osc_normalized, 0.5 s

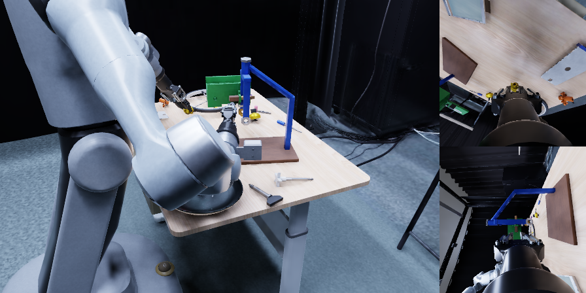R 387 17 183, 48 88 4, 1 4 -100, 26. L 349 332 56, 59 2 -81, -41 87 -28, 27. Camera -24 -905 628, 33 81 -49, 93 -38 -1

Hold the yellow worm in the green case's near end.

[0.000, 0.000, 0.000, 0.000, 0.000, 0.000, 0.50, 0.020, -0.078, -0.019, 0.314, -0.101, -0.322, 0.69]
